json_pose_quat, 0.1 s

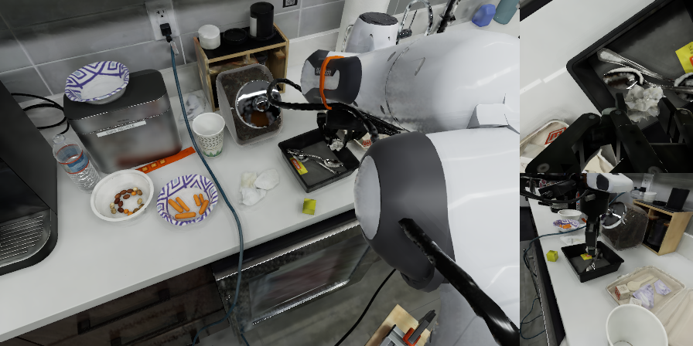R 454 -440 99, 2 1 -100, 78 63 2, 34. Camera 165 112 759, 43 -41 -80, -68 -73 0
{"arm": {"position": [0.454, -0.440, 0.099], "rotation": [0.007, 0.431, 0.902, 0.009], "gripper": 0.034}}

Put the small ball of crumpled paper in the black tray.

{"arm": {"position": [0.502, -0.442, 0.076], "rotation": [-0.001, 0.513, 0.858, -0.001], "gripper": 0.000}}
